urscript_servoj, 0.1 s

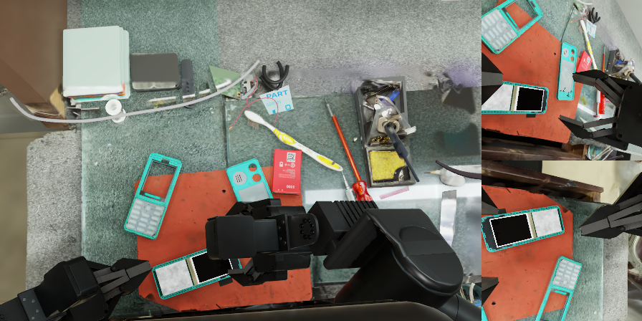R joints 3 -29 50 -124 32 48 58, 233 8 69, 3 55 -84, 100 2 5, 65. L joints 45 32 -4 -123 -8 11 -42, 204 143 69, 32 -70 -63, -91 -41 0, 0. Camera 157 6 898, 23 -1 -97, -6 -100 0
servoj([0.0514, -0.5128, 0.8665, -2.1640, 0.5626, 0.8398, 1.0091]) # right
rq_move(100) # right
servoj([0.7777, 0.5666, -0.0750, -2.1482, -0.1442, 0.1881, -0.7352]) # left
rq_move(255) # left

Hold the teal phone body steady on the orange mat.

servoj([-0.0635, -0.4539, 1.0070, -2.0659, 0.6139, 0.8191, 1.0909]) # right
rq_move(101) # right
servoj([0.7247, 0.5927, -0.1434, -2.0868, -0.1749, 0.1332, -0.7645]) # left
